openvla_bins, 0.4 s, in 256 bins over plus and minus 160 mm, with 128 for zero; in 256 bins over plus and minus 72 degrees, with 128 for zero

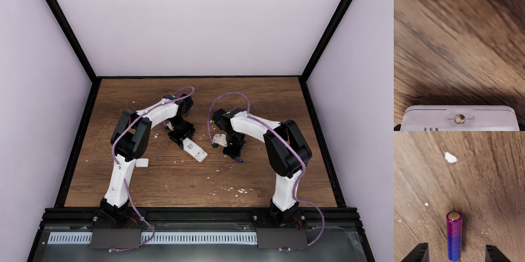R 167 101 997, 20 58 79, 37 -79 49, 31. L -50 53 1057, 22 67 71, 67 -63 39, 53. Camera 946, -1 -52 -85

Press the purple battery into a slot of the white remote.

128 133 136 128 128 128 79 128 128 128 128 128 128 32
